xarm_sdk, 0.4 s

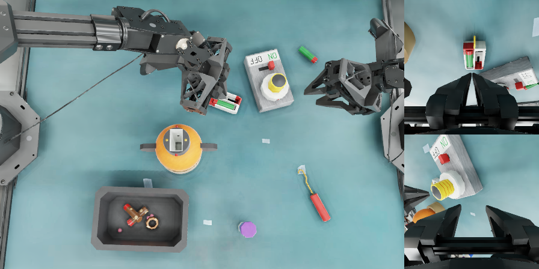R 79 -219 84, 11 61 -78, -24 -75 -62, 40. L 87 -18 68, -16 -40 -90, 93 -37 0, 0. Camera -151 35 781, 20 -2 -98, 0 -100 2
right.set_servo_cartesian([78.6, -218.5, 84.3, -141.6, 3.8, -15.0])
right.set_gripper_position(505)
left.set_servo_cartesian([87.3, -18.0, 68.0, -179.9, 25.3, 68.1])
left.set_gripper_position(0)

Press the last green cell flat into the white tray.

right.set_servo_cartesian([117.7, -219.7, 81.1, -149.8, -7.4, -0.2])
right.set_gripper_position(511)
left.set_servo_cartesian([87.2, -17.9, 67.9, -179.9, 25.3, 68.2])
